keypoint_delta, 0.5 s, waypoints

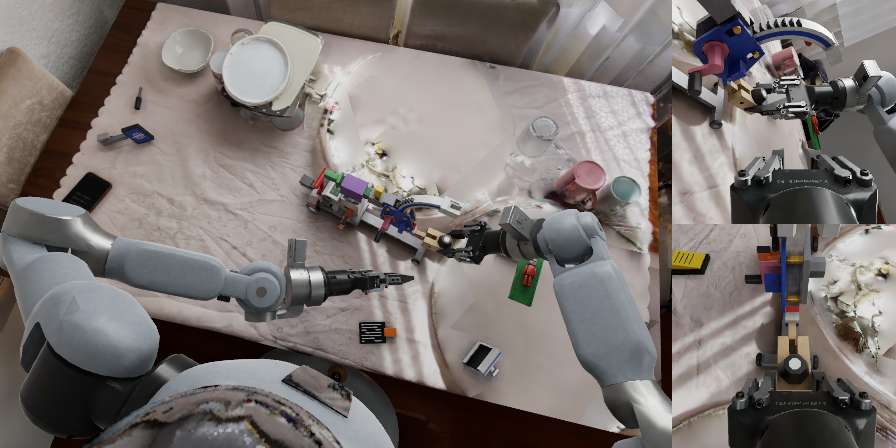R 245 955 302, -56 80 22, 43 5 90, 38. L 141 860 203, 94 29 15, 33 -90 -30, 26. Camera 1011, 0 94 35, 100 0 0

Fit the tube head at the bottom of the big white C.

R489501504518503534485499466 L500500500501496499498504502
